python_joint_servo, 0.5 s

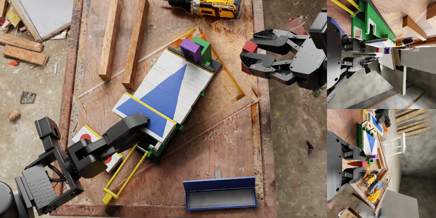R joints -13 -77 46 -114 -59 -2 1, 469 -218 163, 70 57 -42, 63 -77 0, 22. L joints -18 40 -33 -79 110 54 -27, 396 35 150, 24 -97 -1, 2 -1 100, 15. Camera 141 -52 849, 36 5 -93, -29 -94 -17
right.servo_j([-0.229, -1.346, 0.802, -1.997, -1.038, -0.039, 0.019])
right.gripper.move(0.022)
left.servo_j([-0.322, 0.690, -0.584, -1.382, 1.920, 0.950, -0.471])
left.gripper.move(0.015)

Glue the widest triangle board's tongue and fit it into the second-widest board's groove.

right.gripper.move(0.006)
left.servo_j([-0.387, 0.631, -0.645, -1.220, 1.753, 0.939, -0.662])
left.gripper.move(0.008)
